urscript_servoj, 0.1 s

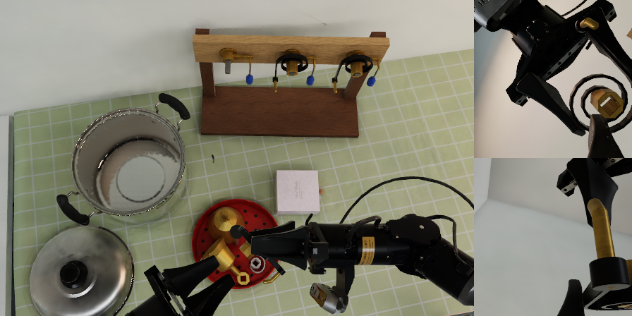R joints 35 72 -44 -65 -53 -52, 193 28 353, 17 98 5, -28 0 96, 61. L joints -12 38 -31 91 -50 63, 161 90 347, 47 -88 -3, 75 41 -52, 33. Camera 95 74 987, 33 -5 -94, -15 -99 0
servoj([0.6182, 1.2613, -0.7659, -1.1396, -0.9247, -0.9065]) # right
rq_move(100) # right
servoj([-0.2105, 0.6671, -0.5409, 1.5848, -0.8648, 1.0982]) # left
rq_move(172) # left

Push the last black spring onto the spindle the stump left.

servoj([0.6208, 1.2682, -0.7623, -1.1279, -0.9212, -0.9049]) # right
rq_move(204) # right
rq_move(171) # left
